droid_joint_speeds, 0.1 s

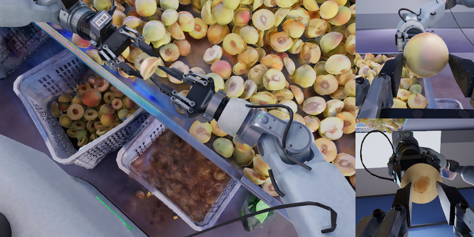R joints -141 -34 88 109 -94 -24 45, 360 48 619, -13 99 -1, -99 -13 -3, 31. L joints 141 14 -84 -108 -88 -27 59, 360 76 621, 0 -100 7, -100 0 0, 53. Camera 169 -163 1160, 24 20 -95, 63 -78 -1

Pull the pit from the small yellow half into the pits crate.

[-0.20, 0.04, 0.27, 0.01, -0.10, 0.16, -0.01, 0.69, 0.00, 0.00, 0.00, 0.00, 0.00, 0.00, 0.00, 0.50]
